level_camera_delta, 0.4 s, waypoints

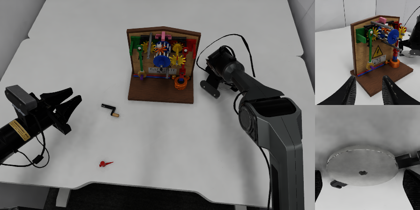R 258 686 512, 36 87 34, -69 0 73, 91. L -216 482 304, 62 17 76, 77 0 -63, 28. Camera 702, 0 87 50, 100 0 0

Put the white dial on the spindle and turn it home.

R500500501500500500446 L500500500500500500501
